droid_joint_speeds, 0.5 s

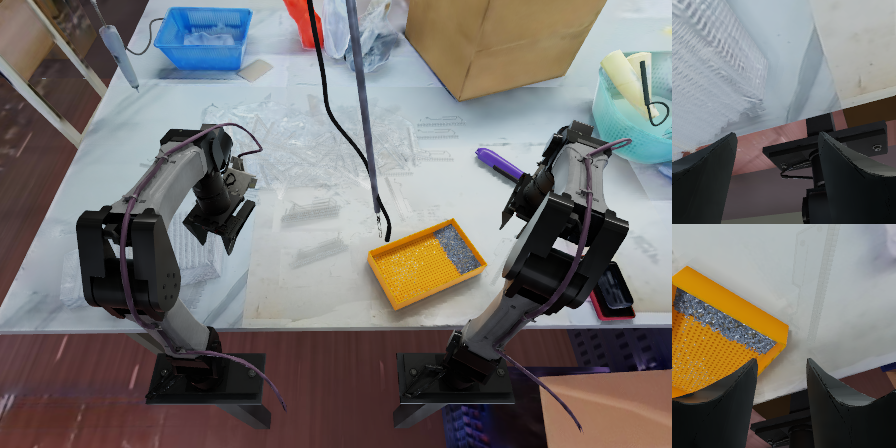R joints -29 98 81 -64 -4 4, 278 -391 128, 17 -2 -98, -54 -84 -8, 36. L joints -4 92 75 -74 0 18, 241 245 128, -3 0 -100, -38 -92 1, 61. Camera -173 -2 838, 54 0 -84, 0 -100 0

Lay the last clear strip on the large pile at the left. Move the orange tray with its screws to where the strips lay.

[0.22, 0.00, 0.00, -0.07, 0.06, 0.44, 0.59, -0.38, 0.14, 0.14, -0.01, -0.01, -0.02, 0.28]
